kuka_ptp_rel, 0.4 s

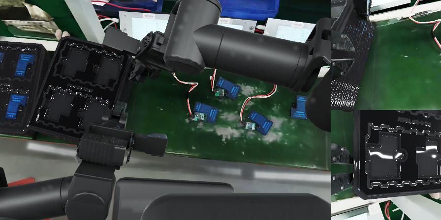R joints -77 -5 91 -80 -65 59 7, 435 168 101, 10 41 -91, 99 -17 4, 17. L joints -9 51 -68 -139 -95 69 -84, 312 192 103, 51 7 -86, -85 14 -50, 16. Camera 148 54 844, 23 2 -97, 8 -100 0

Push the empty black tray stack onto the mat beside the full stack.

R: PTP_REL {A1 -0.03, A2 0.20, A3 1.19, A4 -0.47, A5 2.51, A6 -2.25, A7 0.25}
R: GRIP(15.9)
L: PTP_REL {A1 1.86, A2 -1.07, A3 3.19, A4 0.56, A5 -0.40, A6 -0.79, A7 -0.67}
L: GRIP(16.3)
